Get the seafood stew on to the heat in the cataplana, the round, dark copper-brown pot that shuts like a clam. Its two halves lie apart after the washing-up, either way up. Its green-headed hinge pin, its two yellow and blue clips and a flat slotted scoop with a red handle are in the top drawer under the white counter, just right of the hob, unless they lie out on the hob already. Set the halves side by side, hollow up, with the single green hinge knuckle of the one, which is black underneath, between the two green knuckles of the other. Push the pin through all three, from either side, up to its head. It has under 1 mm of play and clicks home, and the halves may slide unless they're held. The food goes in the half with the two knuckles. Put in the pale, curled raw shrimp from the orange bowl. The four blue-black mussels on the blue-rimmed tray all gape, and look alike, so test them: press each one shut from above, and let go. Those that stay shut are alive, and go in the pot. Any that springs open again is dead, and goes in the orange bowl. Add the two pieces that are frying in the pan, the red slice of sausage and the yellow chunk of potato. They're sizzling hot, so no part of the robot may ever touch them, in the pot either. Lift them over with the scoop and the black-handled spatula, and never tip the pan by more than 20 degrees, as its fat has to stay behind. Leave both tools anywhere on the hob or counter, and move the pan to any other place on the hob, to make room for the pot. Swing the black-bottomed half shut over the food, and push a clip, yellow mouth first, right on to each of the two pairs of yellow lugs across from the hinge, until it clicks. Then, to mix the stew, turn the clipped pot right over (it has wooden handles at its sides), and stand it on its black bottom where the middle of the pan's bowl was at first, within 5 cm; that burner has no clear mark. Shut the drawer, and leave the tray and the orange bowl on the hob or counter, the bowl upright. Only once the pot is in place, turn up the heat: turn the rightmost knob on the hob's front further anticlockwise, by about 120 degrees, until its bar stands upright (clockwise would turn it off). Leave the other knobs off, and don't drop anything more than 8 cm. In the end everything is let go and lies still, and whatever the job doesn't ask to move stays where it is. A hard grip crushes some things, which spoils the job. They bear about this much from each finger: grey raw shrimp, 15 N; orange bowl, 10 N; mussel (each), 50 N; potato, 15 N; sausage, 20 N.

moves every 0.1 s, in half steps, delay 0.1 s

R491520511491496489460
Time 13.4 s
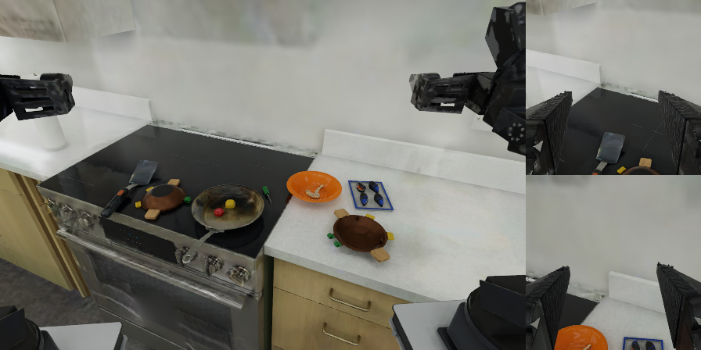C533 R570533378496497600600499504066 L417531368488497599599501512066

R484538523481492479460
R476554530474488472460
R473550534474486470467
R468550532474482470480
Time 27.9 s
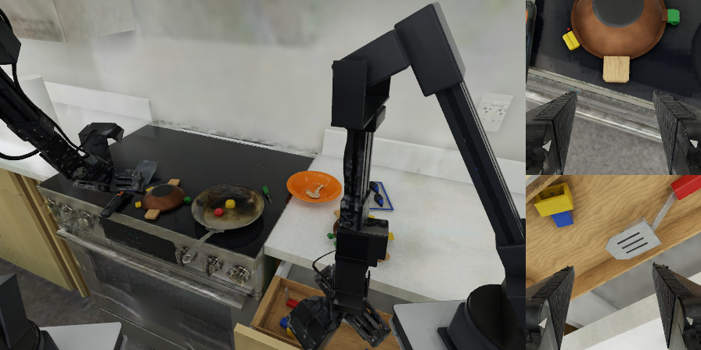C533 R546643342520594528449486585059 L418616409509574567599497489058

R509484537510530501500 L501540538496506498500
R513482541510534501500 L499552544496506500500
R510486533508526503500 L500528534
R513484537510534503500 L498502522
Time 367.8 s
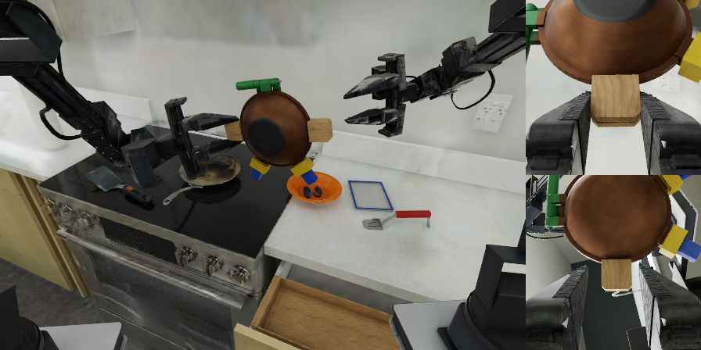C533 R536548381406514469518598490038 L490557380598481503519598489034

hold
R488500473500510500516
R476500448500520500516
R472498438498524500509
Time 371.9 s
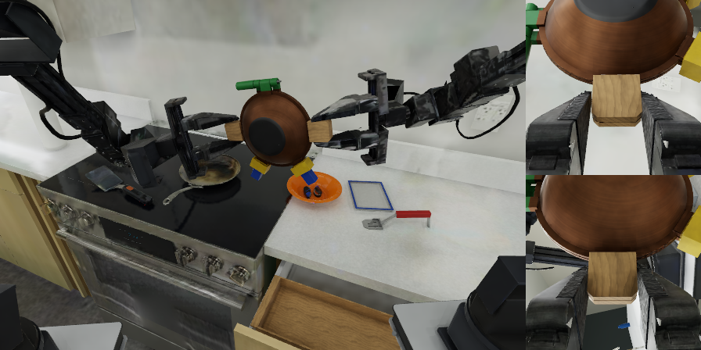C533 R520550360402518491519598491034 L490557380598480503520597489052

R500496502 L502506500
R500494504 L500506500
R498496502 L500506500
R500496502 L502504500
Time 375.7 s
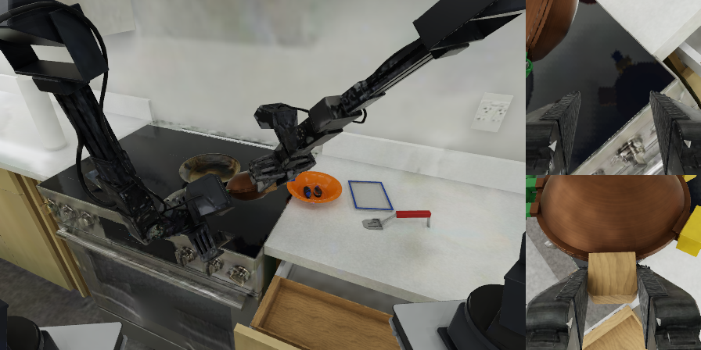C533 R500605397462579548582506556034 L481617379547559566549544425053

R471528546532484502490 L509542489480486503500
R469526546529480508490 L509544487480484503500
R462532551531476512490 L507550488476480502500
R469526544527478510490 L507544488480484503500
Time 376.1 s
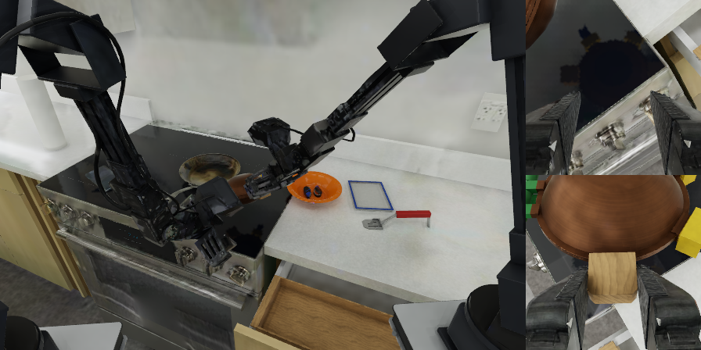C533 R496612402456572553577500563034 L481623378540566563557536426053

R471528546527476514490 L507544488480482503500
R468532552527476520490 L507550488476478502500
R473522544521480520490 L509542489480482501500
R475528538517480521490 L509544487478478498500
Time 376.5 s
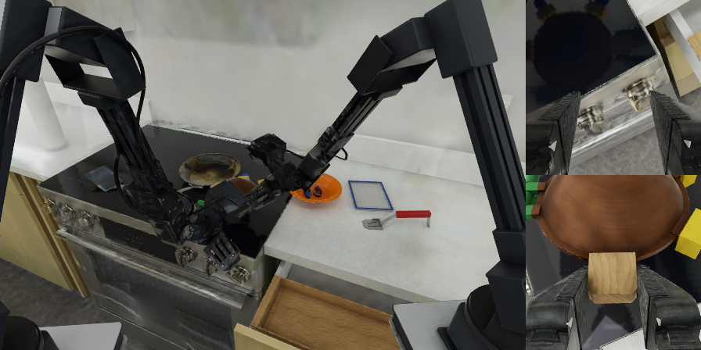C533 R492621409445563555570498572034 L482630378532574559566527430053

R471534538516476525490 L509550489474474498500
R474544530515482521490 L509556487472470498500
R484542521509490513490 L509556487472470498500
R489520513508494507490 L507540488480480499500
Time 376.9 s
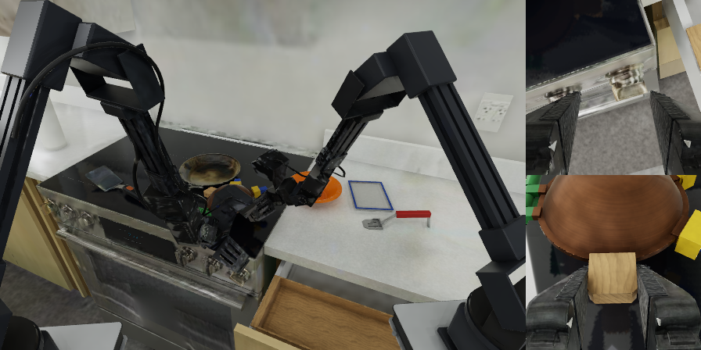C533 R490632413436556553564500577034 L483638377523582552579516441053

R487510509508494507490 L507534490484484497500
R489510509508496507490 L507532488484484497500
R494518504506496504490 L505530488484484497500
R496520500502496504490 L507526490488486497500
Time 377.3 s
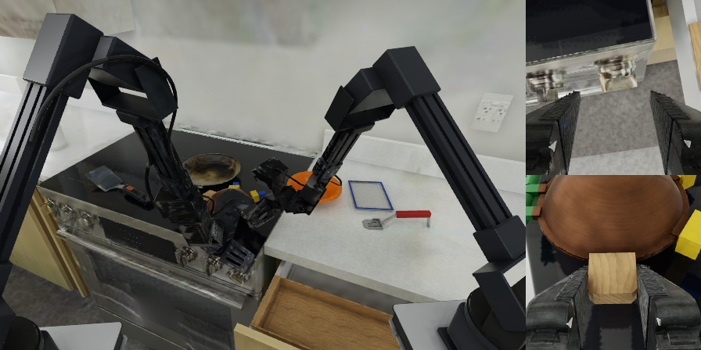C533 R488635415435553554564499577034 L483643377519586547586508449053

R500516496 L505516490492494499500
R502510494 L505516490492494499500
R503504492 L507518490492492499500
R503504492 L505522490490490499500
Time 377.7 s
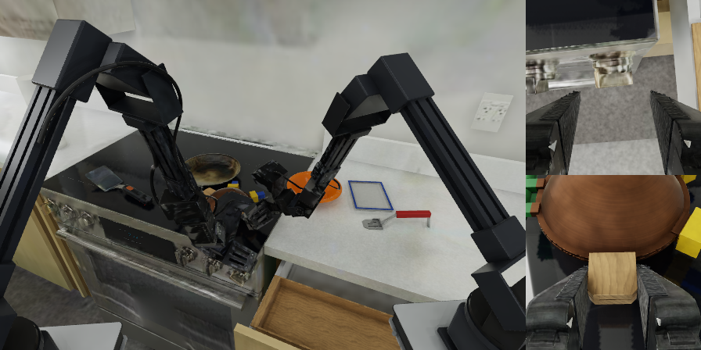C533 R488637415434552554563500577034 L484646376517588543590504456053

R502502494 L505522490490490497500
R501504492 L507522490490492497500
R501502492 L505518492492494499500
R501502492 L501512492494496500500
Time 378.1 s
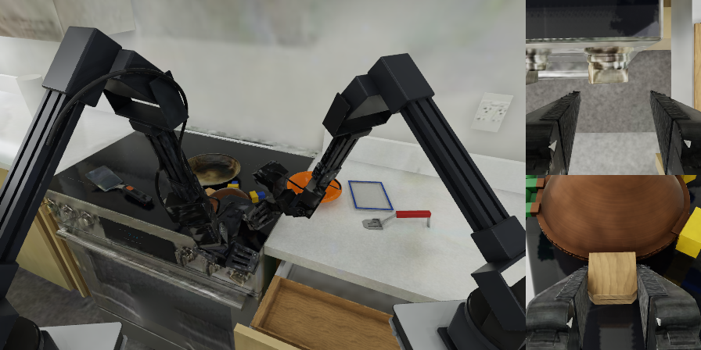C533 R488637415433552554563500578034 L484649376516590540592500462053

R500500494 L500506494
R498502494 L500504494
R498502496 L500504496
R498502496 L500504496
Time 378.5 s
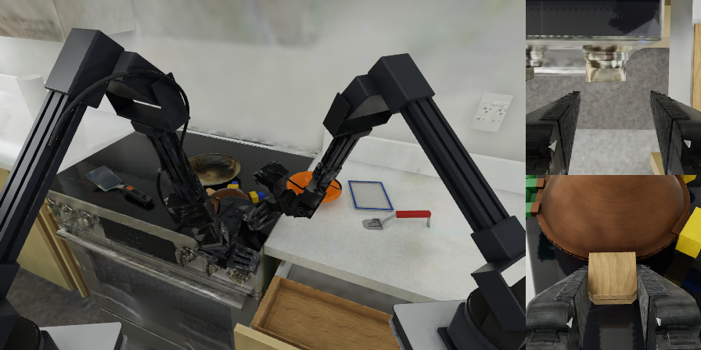C533 R488637415433552554563500578034 L484650376516590539593500462053

R498502496 L500502496
hold
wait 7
R500500500500500500521
R500500500502500498521
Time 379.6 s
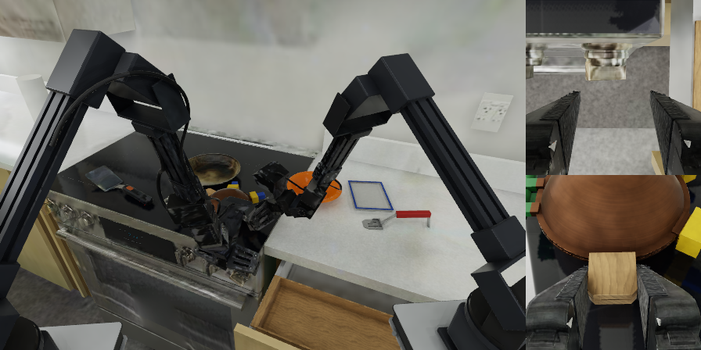C533 R488638414433553553562500578043 L484650375516591539592500462053

R498500500502500500518
R497492508
R501494508
R501494508
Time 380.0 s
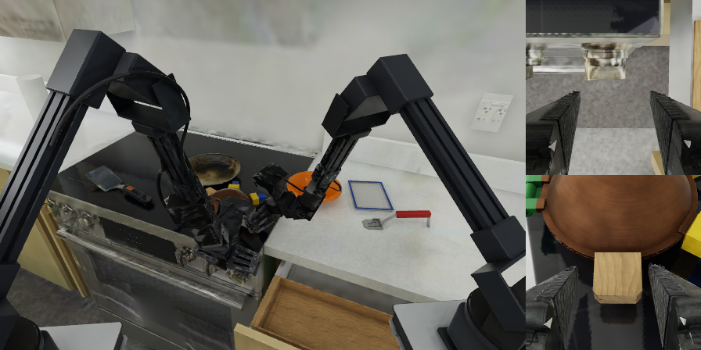C533 R488638414433553553562500578054 L484650375516591539592500462053

R504494506
R521482487
R542466473
R555452462
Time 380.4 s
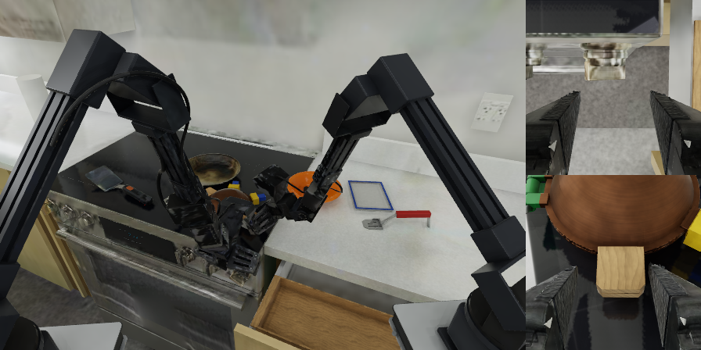C533 R491637409433553552561500579054 L484650375516591539592500462053

R543456483
R542464475492514501500
R545466459482526503500
R533474466484522503500
